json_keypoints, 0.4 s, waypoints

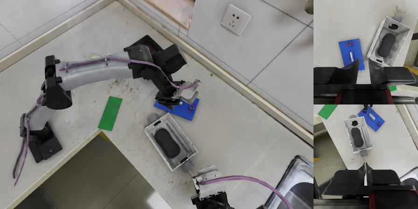R 371 -210 183, 33 70 -64, 94 -33 12, 2. L 489 40 127, 19 -65 -73, -94 -33 5, 30. Camera 284 -114 725, 24 30 -92, 79 -61 0
{"right": {"points": [331.4, -293.8, 259.7, 360.7, -206.4, 182.0, 381.1, -213.7, 184.6]}, "left": {"points": [465.7, 118.4, 215.1, 465.5, 31.9, 128.2, 512.6, 48.7, 125.9]}}

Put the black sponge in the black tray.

{"right": {"points": [331.4, -293.6, 259.6, 361.5, -206.5, 182.1, 380.2, -213.2, 184.5]}, "left": {"points": [410.3, 47.9, 217.9, 365.4, -19.3, 119.4, 451.1, -22.3, 119.7]}}
